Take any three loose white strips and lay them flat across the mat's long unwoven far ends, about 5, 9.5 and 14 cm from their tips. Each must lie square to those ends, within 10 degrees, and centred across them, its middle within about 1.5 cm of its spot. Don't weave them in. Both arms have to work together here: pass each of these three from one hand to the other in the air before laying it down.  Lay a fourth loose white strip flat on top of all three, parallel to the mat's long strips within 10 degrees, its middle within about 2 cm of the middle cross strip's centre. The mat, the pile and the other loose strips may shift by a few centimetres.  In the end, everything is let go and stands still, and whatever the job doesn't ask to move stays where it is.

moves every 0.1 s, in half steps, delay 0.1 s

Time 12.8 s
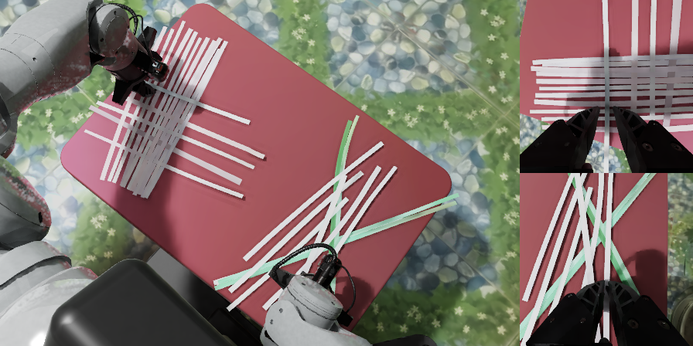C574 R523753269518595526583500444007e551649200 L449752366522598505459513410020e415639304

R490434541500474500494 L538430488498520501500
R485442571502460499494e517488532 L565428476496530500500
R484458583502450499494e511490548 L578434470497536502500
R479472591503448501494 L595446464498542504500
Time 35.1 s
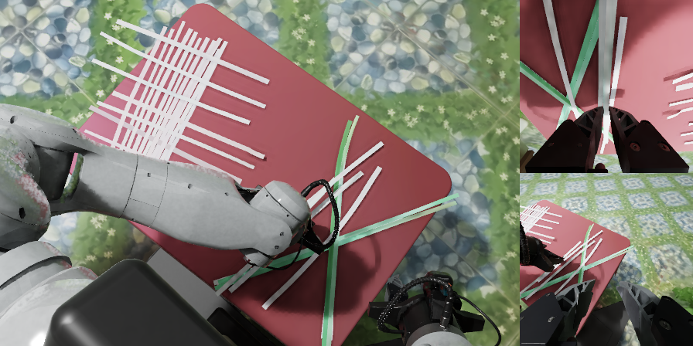C574 R555712268508582557599500486039e586606183 L516747302521595521428501570007e431649298

L434474614502486499495
L433480612500486500495
L432484618503484501495
L435488618503484501495
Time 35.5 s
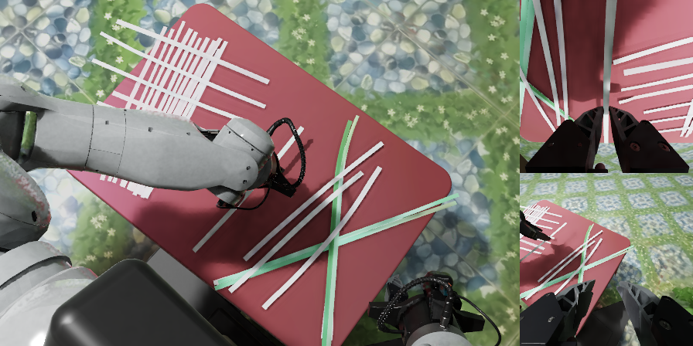C574 R555712268508582557599500486039e586606183 L502742324519595523422501562007e421641306

L432492618500486500495
L431492620502486499495
L431496623503484501495e482478513
L430498619501484502495e492484510
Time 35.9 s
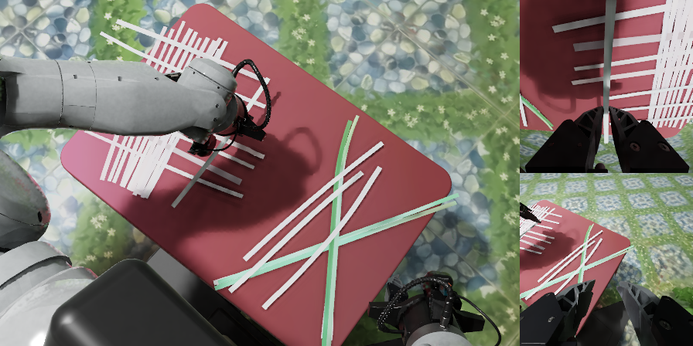C574 R555712268508582557599500486039e586606183 L489741346517595525416501555007e415634311

L429502620503484501495
L425504622503484501495
L434506617503484501495
L435508611503486501495
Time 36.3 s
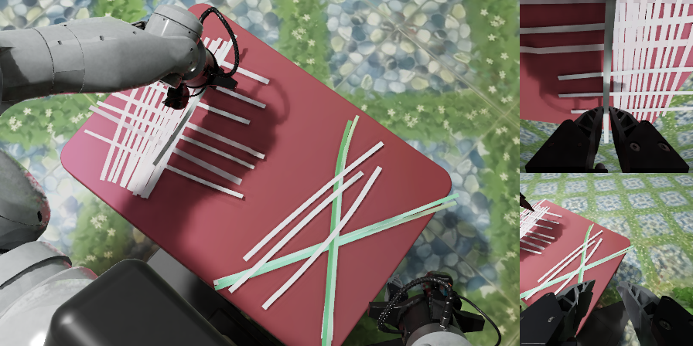C574 R555712268508582557599500486039e586606183 L475743369515595527411501546007e416631313

L451512587501488502495
L460516568501490502495
L482516539
L488514522
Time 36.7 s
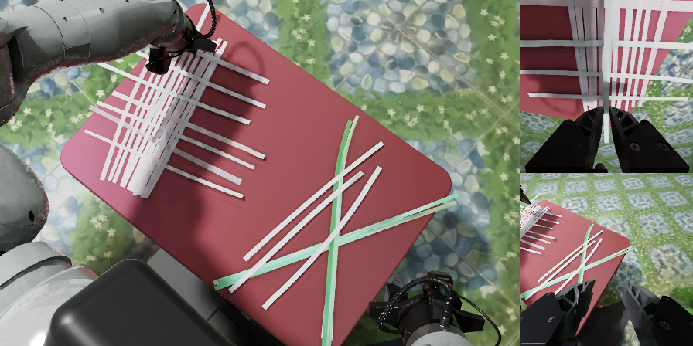C574 R555712268508582557599500486039e586606183 L466745385512595528408500539007e421632316

L498508508
hold
hold
hold
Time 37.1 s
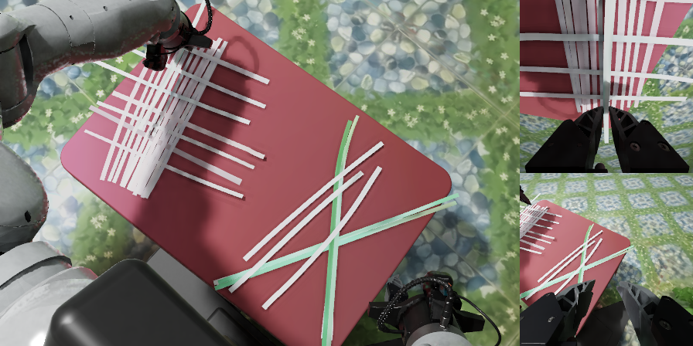C574 R555712268508582557599500486039e586606183 L464747386512595528408500539007e424633316

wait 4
L503512501
L506524501
L504530500
L501530502
L497522502
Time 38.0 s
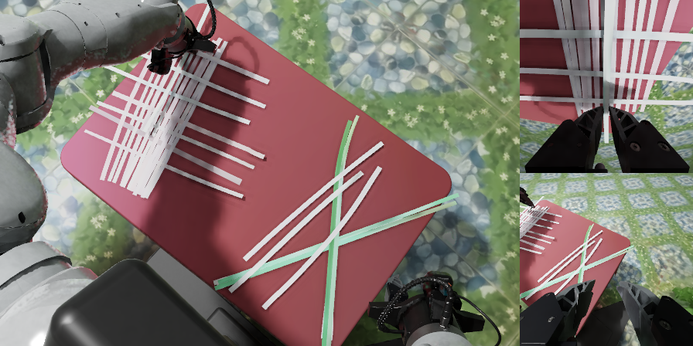C574 R555712268508582557599500486039e586606183 L466751386512595528408500539007e429635316

L497514502
L497506502500498500515
L500502500500498500515
L500498500500500500512
